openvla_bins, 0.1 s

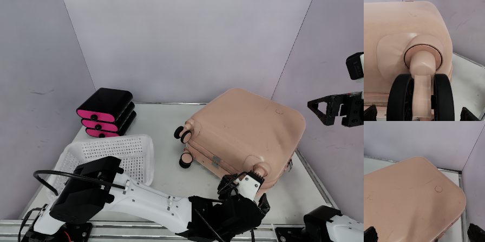R 372 -48 439, -18 -27 95, 98 -15 14, 91. L 206 202 537, 64 -29 72, 74 48 -46, 86. Camera 670, 2 -75 -66

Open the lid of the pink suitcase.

128 128 128 128 128 128 254 128 128 128 128 128 128 238
